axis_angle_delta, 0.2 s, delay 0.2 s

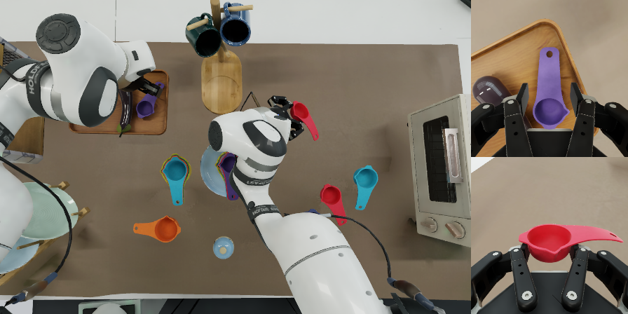R 683 -207 17, 34 -72 -60, -90 -44 2, 57. L 744 254 69, 14 -4 -99, -44 -90 -3, 54. Camera 461 -5 753, 11 0 -99, 0 -100 0

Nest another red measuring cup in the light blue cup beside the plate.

right position: 0.7 0.1 0.0; rotation: -0.68 -0.72 -0.15 3.2; gripper: 1.6
left position: 0.8 -0.1 -0.2; rotation: -0.91 0.28 0.31 1.7; gripper: 5.4
